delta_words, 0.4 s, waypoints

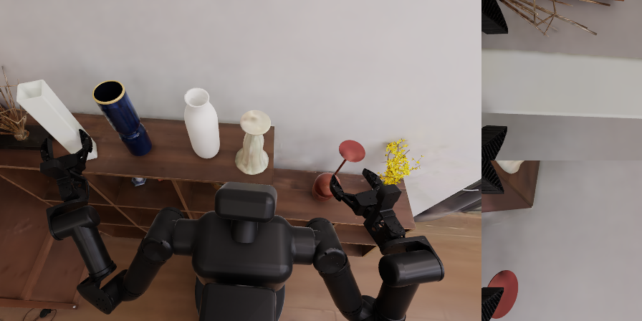R 365 802 415, -20 26 95, 98 1 21, 105. L -621 792 563, -32 -17 93, 95 -4 32, 105. Camera 1358, 1 87 49, 100 -1 0

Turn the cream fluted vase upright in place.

L right 18 down 8 near 52 tipaway 0
